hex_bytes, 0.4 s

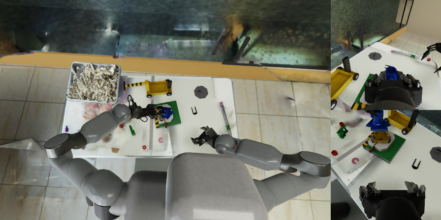R 210 1254 263, -32 88 36, 70 -3 71, 88. L 15 1197 396, 83 49 26, 38 -17 -91, 33. Camera 1388, 1 95 31, 100 -1 0

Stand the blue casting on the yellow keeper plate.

7C183883F85074582400768B6F28D678E80BA5FFFF
